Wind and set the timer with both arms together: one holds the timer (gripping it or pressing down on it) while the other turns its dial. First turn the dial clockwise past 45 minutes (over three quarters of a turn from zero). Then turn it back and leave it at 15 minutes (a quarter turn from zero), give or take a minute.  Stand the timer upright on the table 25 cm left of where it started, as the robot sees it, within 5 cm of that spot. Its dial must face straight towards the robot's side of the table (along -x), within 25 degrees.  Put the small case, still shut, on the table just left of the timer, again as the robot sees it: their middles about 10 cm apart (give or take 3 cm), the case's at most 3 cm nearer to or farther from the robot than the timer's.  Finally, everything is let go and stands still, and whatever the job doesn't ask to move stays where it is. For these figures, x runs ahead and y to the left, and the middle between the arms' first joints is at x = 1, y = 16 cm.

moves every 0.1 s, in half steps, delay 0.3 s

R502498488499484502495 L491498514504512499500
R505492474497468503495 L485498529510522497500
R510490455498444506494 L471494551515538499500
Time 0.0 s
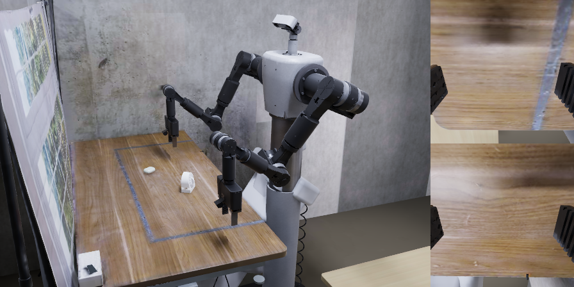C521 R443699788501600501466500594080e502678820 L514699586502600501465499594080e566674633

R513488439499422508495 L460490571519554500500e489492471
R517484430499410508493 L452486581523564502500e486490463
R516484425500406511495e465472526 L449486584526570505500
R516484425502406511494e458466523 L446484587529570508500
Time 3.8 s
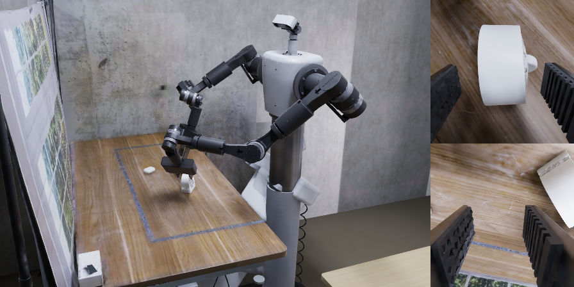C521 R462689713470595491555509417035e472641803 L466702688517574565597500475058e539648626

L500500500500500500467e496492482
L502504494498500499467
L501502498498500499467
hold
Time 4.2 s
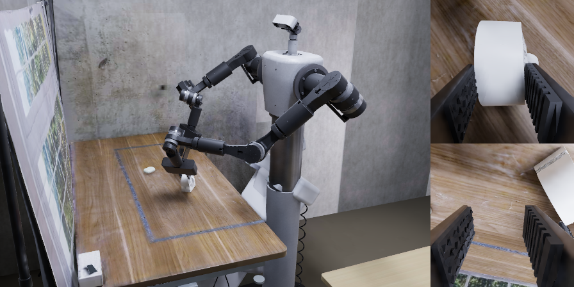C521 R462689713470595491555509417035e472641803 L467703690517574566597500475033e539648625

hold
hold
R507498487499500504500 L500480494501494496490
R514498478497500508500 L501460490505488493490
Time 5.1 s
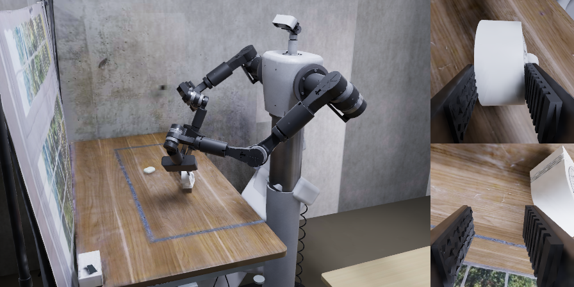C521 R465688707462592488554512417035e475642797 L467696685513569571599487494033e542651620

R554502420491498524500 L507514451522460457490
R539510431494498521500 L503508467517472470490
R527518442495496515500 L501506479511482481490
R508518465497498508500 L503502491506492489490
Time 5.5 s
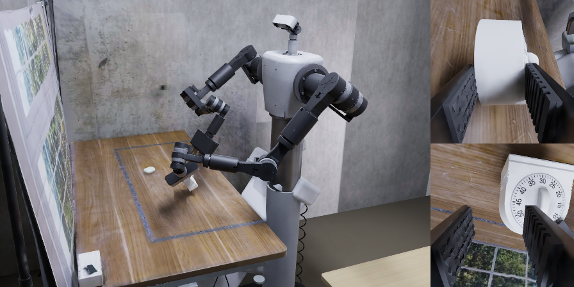C521 R475687690444581481551516415035e481644783 L468696673503552585582450528033e551660611

R497518486
R495510496 L499496502
R498504499 L499496502e497494486
L499498502e499494485
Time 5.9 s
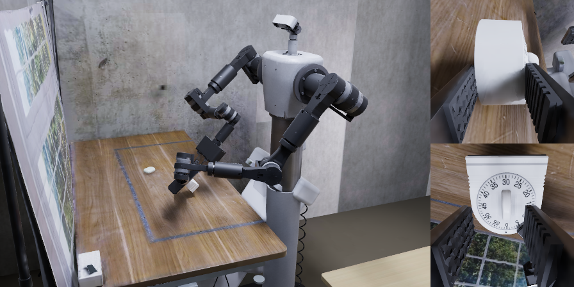C521 R479690681437574478551518416035e487645774 L468698668499546589571438533033e555663609

hold
L499498502
hold
hold
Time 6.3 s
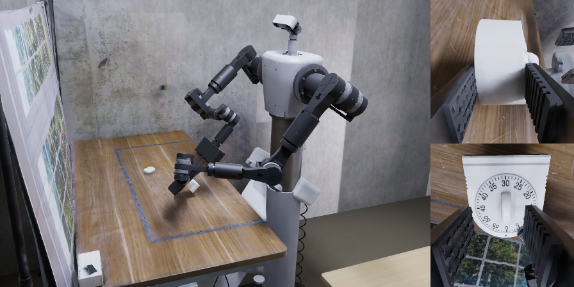C521 R478691680437574478550518416035e488645774 L468698668499546589571438533033e555662608

hold
hold
hold
hold
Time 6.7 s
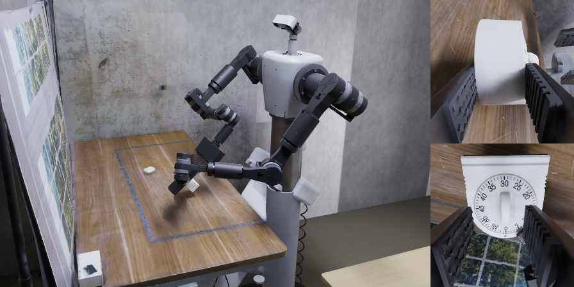C521 R478691680437574478550518416035e488645774 L468697668499545589571438533033e555662607

R494508494502498501495
R488516487502496501495
R481522487503494499494
R479526486504494499495
R484520492502498501493
R489514496500500500495
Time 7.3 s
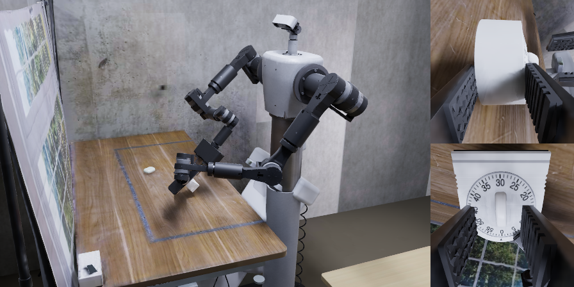C521 R477694678437574477552519417030e488645774 L468697669499545589571438533033e555662607

R494506498500500500476
R498502499500500500477
R498500499500500500492
R500500500500500500492
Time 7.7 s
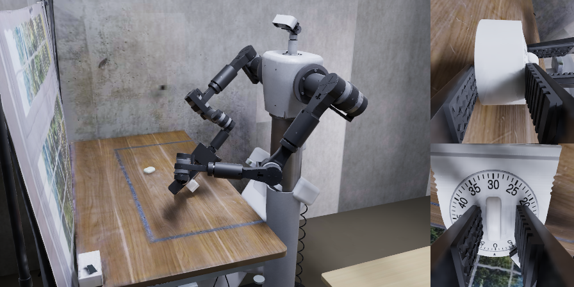C521 R473697676438575477554520418016e488646774 L468698668499546589571438533033e555662607

R500500500500500500492
hold
R500500500489514496492
R500500500477528492492
R502502501459548483492
R502502501444568478492
R506506502439574474492
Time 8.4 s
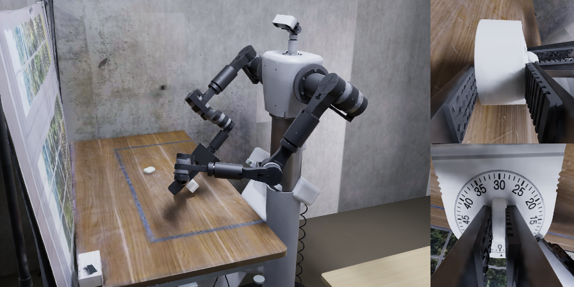C521 R473697677437575477548514413009e489647774 L468698668498546589571438533033e555662607

R508506501437576473492
R506506500437576473492
R506506500435576473492
R506506500433578474492
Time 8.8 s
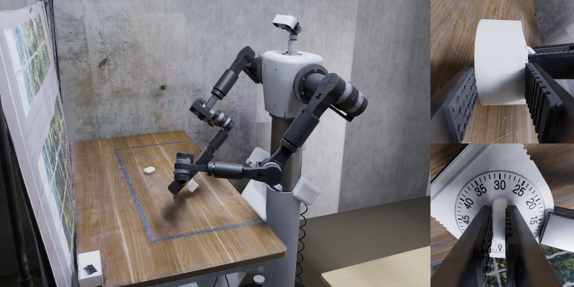C521 R472697677437575478497469405009e498657776 L467697668498546589571438533033e555662607

R510508501435578473492
R511508500435578473492
R507506498435578473492e563526491
R509508499435576473492e554520492
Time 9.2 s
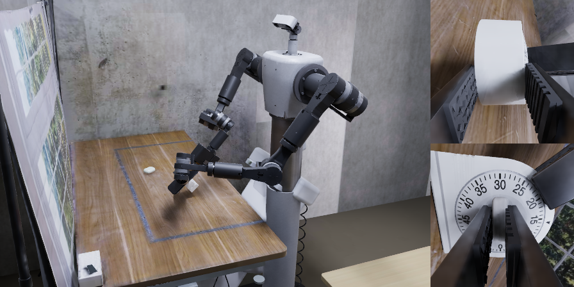C521 R472697677437574477442436450009e512668776 L467697668498546589571438533033e555662607

R504502499435576475492
R506504500435576475492
R508506501435578473492
R509504499435578473492e543504488
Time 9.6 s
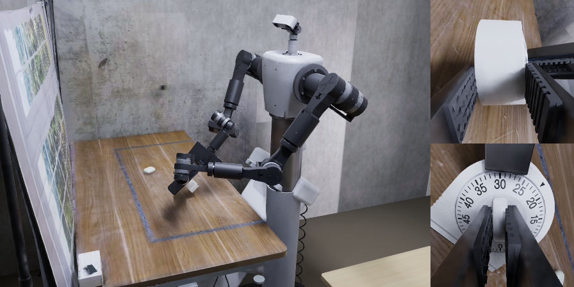C521 R472697677438575477422443527009e526674773 L468697668498546589571438533033e555662607

R509504499435578473492e526502492
R500500500436576477492
R504502499437576475492
R507504498435576473492e541498487
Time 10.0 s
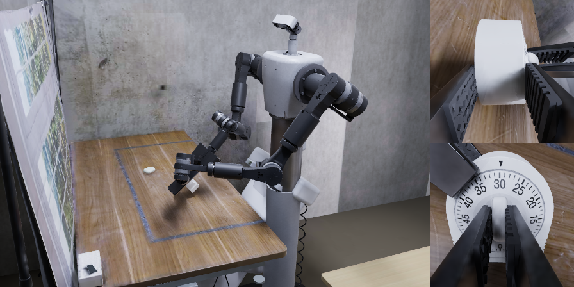C521 R473698677438575477453488587009e540676770 L468698668499546589571438533033e555662607

R507504498434578472492e510500497
R500500500437576475492
R500500500438576478492
R504500499445566480492e492502504
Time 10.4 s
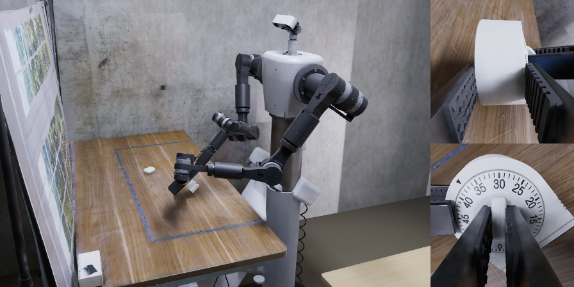C521 R473698677438575477513539591009e549676767 L468698668499546589571437533033e555662607

R503500499454554481492e487502506
R498500499468538489492
R500500500481524493492
R503500499491512495492e483502505
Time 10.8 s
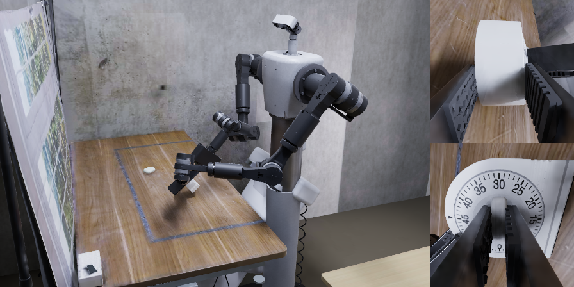C521 R474698677437574477561565545009e549676767 L468697668499546589571438533033e555662607

Re478502507
R496498501
hold
hold
